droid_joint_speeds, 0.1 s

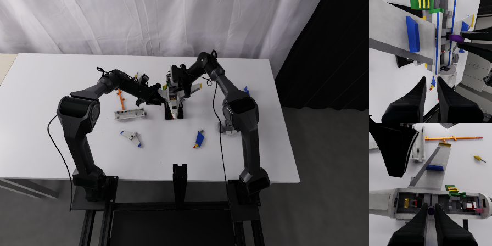R joints 15 129 -114 35 68 -89, 429 6 151, 3 57 -82, 98 15 14, 10. L joints -12 111 -73 -58 61 17, 363 71 136, 3 -74 -68, 8 -67 74, 16. Camera -191 -29 918, 49 -1 -87, 2 -100 2

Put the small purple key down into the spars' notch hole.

[0.02, -0.01, 0.01, 0.00, -0.01, -0.02, 1.00, 0.00, 0.00, 0.00, 0.00, 0.00, 0.00, 0.84]
